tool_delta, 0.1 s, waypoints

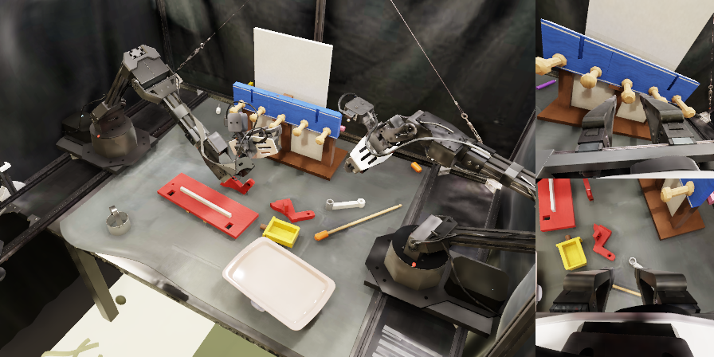R 197 641 745, -39 82 43, 72 -2 70, 24. L 15 702 971, 50 -2 87, 79 -41 -46, 38. Camera 855, 0 68 74, 100 0 0

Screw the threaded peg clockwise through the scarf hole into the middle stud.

R500500500501500501501 L502501502502499498501
